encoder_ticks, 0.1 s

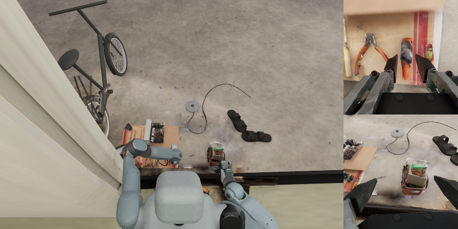R joints -115 32 43 138 60 -19 29, 383 -282 283, 82 9 -57, 12 -99 1, 101. L joints -18 -82 104 -76 -155 1 -49, 496 54 31, 28 14 -95, 0 -99 -14, 33. Camera -102 11 1548, 57 2 -82, 0 -100 -2
739,2410,2540,3622,2730,1837,2373,101,1842,1110,3231,1179,289,2061,1486,33

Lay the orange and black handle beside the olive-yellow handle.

739,2410,2540,3622,2730,1837,2373,101,1813,1161,3162,1108,311,2082,1417,34
